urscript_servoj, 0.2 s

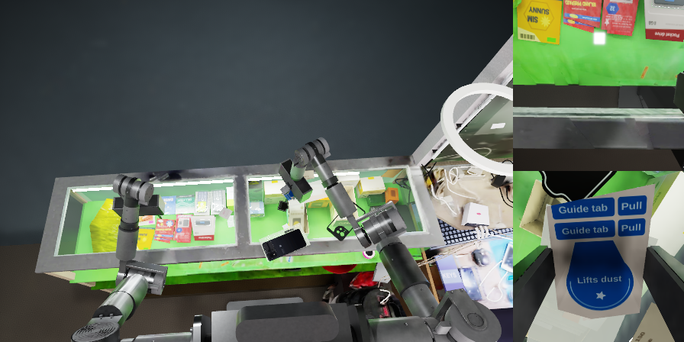R joints 156 -97 -120 -44 27 106 -90, 544 -121 53, -1 2 -100, 89 46 0, 43. L joints -117 -86 106 -110 -13 135 -22, 457 428 118, 0 2 -100, 1 -100 -2, 80. Camera 31 45 1314, 44 -2 -90, -6 -100 -1
servoj([2.7272, -1.6866, -2.0938, -0.7756, 0.4723, 1.8567, -1.5774]) # right
rq_move(118) # right
servoj([-2.0432, -1.5063, 1.8462, -1.9196, -0.2212, 2.3538, -0.3886]) # left
rq_move(0) # left

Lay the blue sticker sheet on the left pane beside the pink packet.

servoj([2.6960, -1.7156, -2.0161, -0.7974, 0.4829, 1.8094, -1.4079]) # right
rq_move(133) # right
